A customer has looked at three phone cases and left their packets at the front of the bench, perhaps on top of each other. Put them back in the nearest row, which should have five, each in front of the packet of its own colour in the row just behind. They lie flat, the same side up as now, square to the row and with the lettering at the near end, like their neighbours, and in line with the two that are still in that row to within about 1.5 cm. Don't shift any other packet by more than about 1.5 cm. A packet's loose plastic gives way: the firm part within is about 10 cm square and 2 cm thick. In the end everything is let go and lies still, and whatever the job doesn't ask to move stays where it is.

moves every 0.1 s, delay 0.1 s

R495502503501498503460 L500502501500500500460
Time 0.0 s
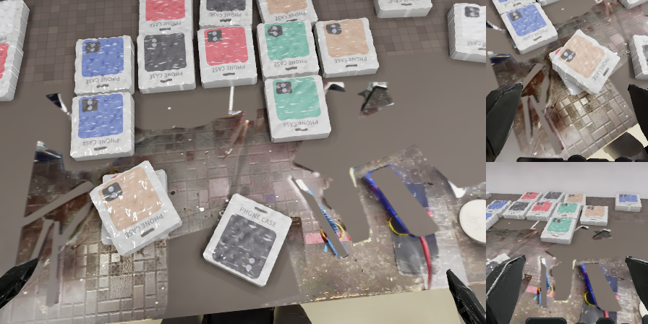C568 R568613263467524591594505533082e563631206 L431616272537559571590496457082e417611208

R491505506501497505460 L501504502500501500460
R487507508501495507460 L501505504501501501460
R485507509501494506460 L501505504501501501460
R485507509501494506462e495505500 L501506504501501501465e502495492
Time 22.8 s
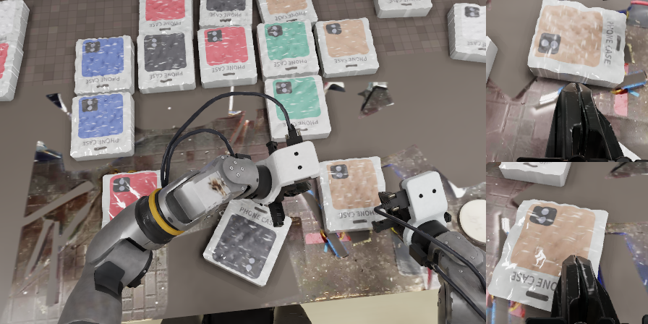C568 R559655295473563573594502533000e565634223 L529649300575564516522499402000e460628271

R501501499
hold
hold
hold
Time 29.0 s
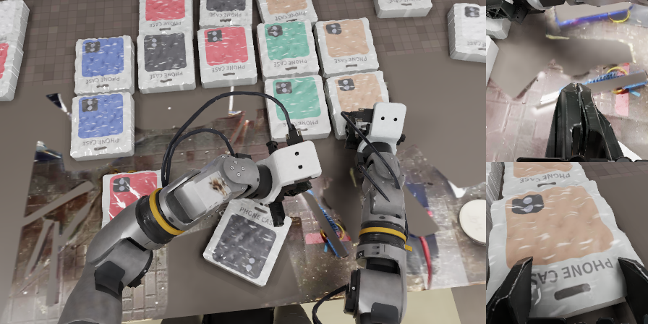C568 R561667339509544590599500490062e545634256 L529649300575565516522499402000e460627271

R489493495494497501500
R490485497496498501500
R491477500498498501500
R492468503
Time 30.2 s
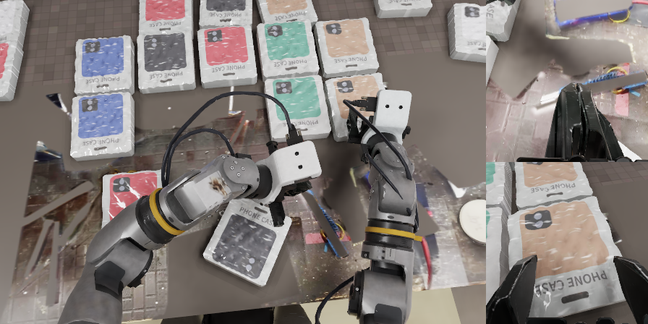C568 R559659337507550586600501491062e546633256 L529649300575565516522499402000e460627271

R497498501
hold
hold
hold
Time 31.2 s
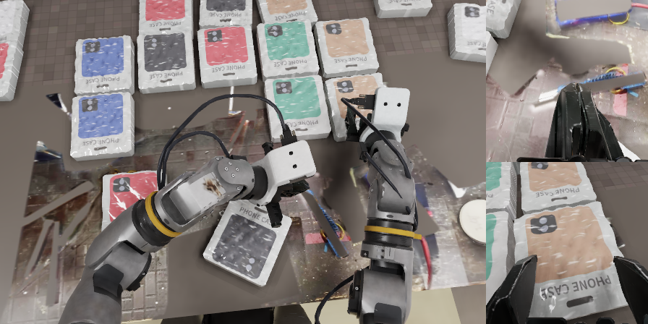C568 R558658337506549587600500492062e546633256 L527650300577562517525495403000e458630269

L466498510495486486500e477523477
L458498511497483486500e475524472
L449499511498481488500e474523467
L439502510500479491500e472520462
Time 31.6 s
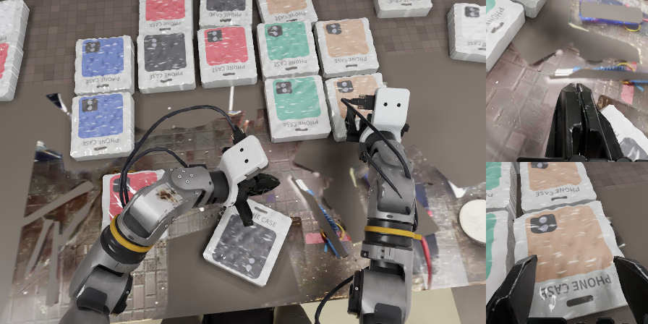C568 R558658337506550587600500492062e546633256 L511652304581550530544481412000e449639258

L433503507502478494500e472516458
L429504501503478498500e473512455
L427503496505478502500e474507454
L428501491505480506500e476502455
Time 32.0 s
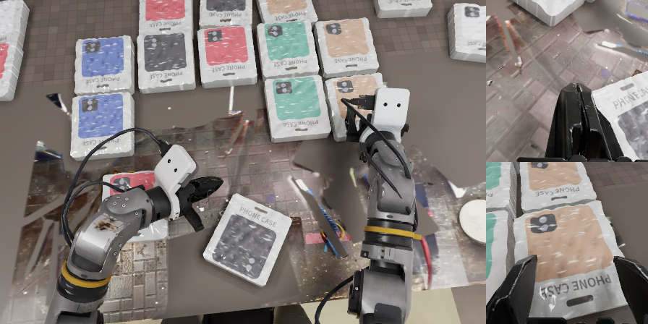C568 R558658337506550587600500492062e546633256 L489655305573547549564479426000e440644244

L433499486506483509500e479497457
L441497484505486511500e482494461
L450497483504489511500e485492466
L460496484503491511500e488491472
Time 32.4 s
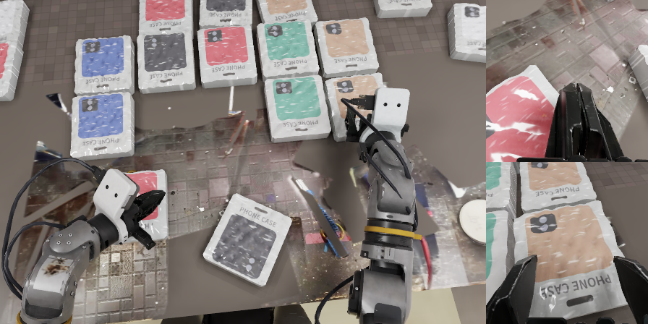C568 R558658337506550587600500492062e546633256 L463656299554552567581491442000e433643229

L470497486502494509500e491492478
L481497490502497507500e494494485
L491500494500499504500e496496492
L497501496
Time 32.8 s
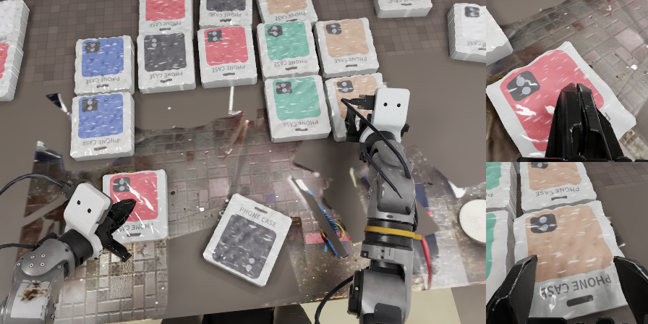C568 R558658337506550587600500492062e546633256 L456654296546554571585499447000e431642223

L499503496
L499503496
L500503496
L500503496
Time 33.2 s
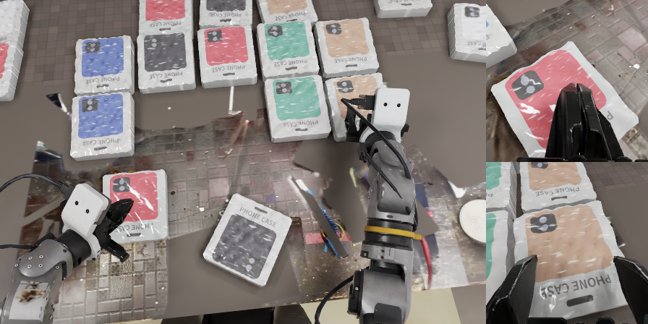C568 R558658337506550587600500492062e546633256 L455654296545554571585500447000e430641223

L501503496
L500503498
L500502499
hold
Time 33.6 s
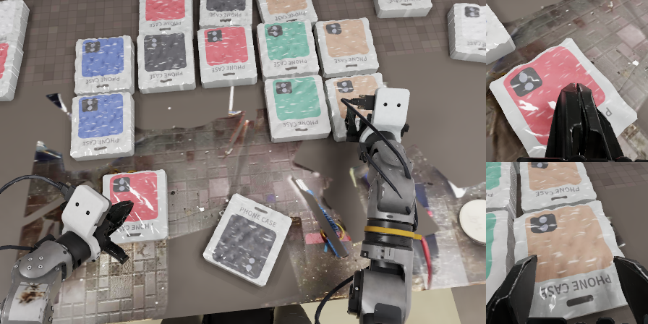C568 R558658337506550587600500492062e546633256 L455655295545555570584500446000e430641222

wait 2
L498505499500500500540
L496509499500500500540
L495512499501500500540
L494512501501500500532
L496512501501500500519
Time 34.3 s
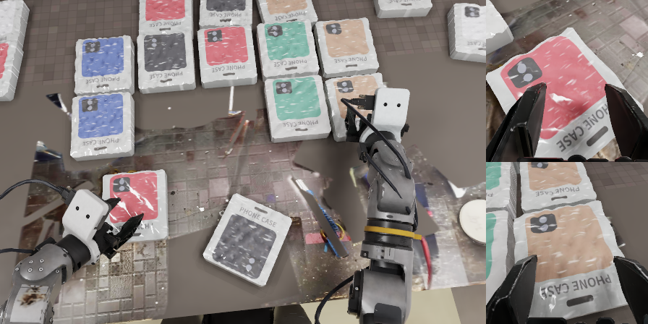C568 R558658337506550587600500492062e546633256 L454658295545555570584499446056e430641220

L497513501501500500507
L499516500
L500518501
L500520501
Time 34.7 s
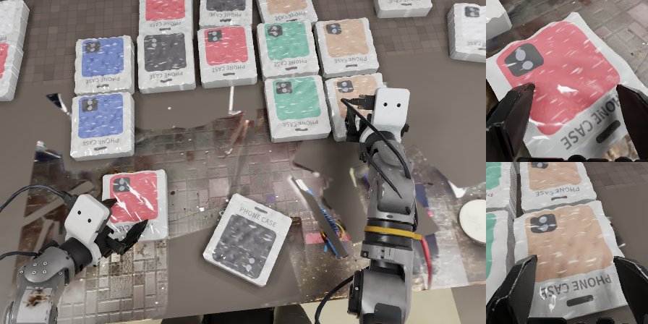C568 R558658337506550587600500492062e546633256 L453664295546555570584499446063e432642218

L500522500
L508521504
L517517509496498501500
L525517512494498501500
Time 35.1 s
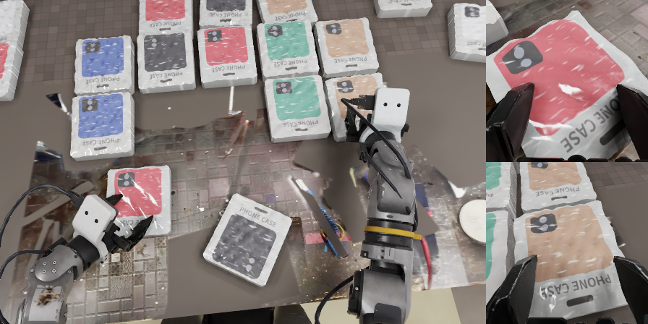C568 R558658337506550587600500492062e546633256 L456665299547549574584503445063e434644220

L530517512492499501500
L533517513492499501500
L533518513492499501500
L533518513492499502500
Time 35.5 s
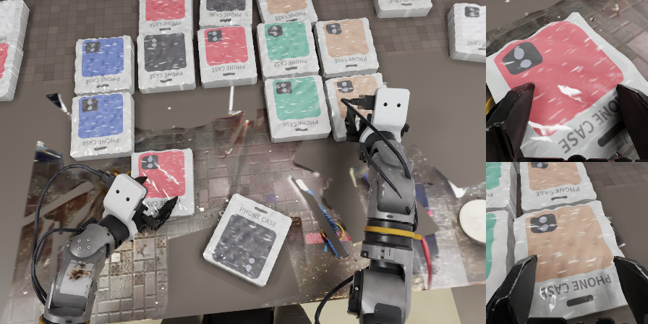C568 R558658337506550587600500492062e546633256 L466665307546549574584503446063e438647229

L534518513492500502500
L533518514492500502500
L531518516492500502500
L529518519493500502500
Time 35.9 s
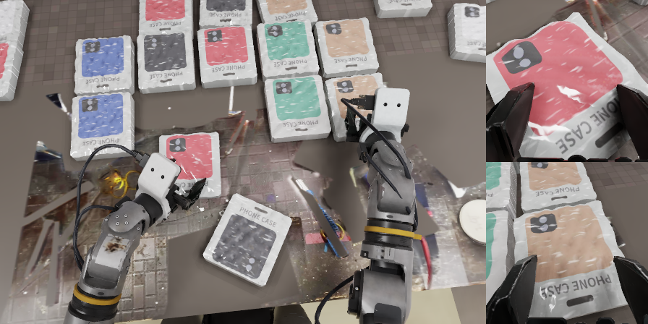C568 R558658337506550587600500492062e546633256 L480665317546549574584502446063e446648240

L527518521493500502500
L524518522493500503500
L522518523493500503500
L518518522493500503500
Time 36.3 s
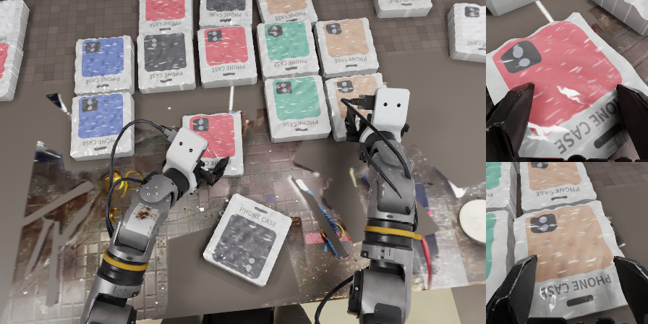C568 R558658337506550587600500492062e546633256 L489665328547549573584501446063e454646251

L516518521494500503500
L514518518494500503500
L513519516494500503500
L511518515494500503500
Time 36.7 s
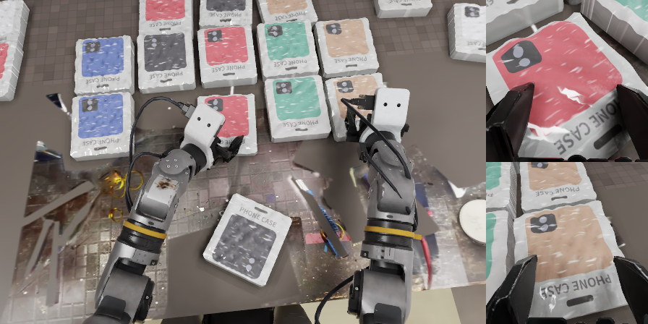C568 R558658337506550587600500492062e546633256 L495665336547549573584501446063e459641259

L510519514493500503500
L506511505493500503500
L502504497494500503500
L501495492494500503500
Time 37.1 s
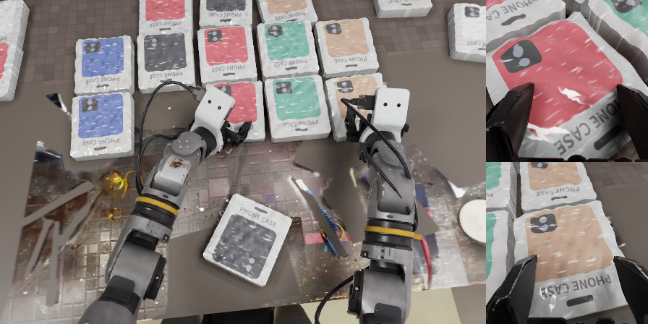C568 R558658337506550587600500492062e546633256 L498665343547550573584500446063e463635266

L501487494495500503500
L502477496497501502500
L504468499
L506471501
